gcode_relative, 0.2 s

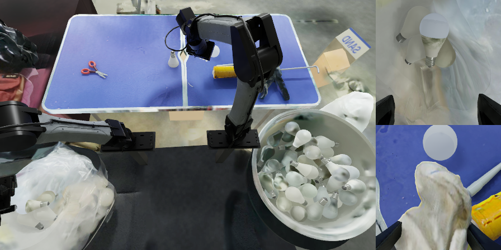R 367 -105 317, 47 -28 -84, -44 -90 6, 50. L -193 609 200, -6 22 -97, 96 27 1, 73. Camera -256 1 938, 41 -4 -91, -4 -100 2

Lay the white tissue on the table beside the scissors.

T1 G91 G1 X-16.2 Y52.9 Z-0.5 A-0.2 B-0.9 C9.9 S46.8
T2 G91 G1 X0.0 Y0.0 Z0.0 A0.0 B0.0 C0.0 S73.7
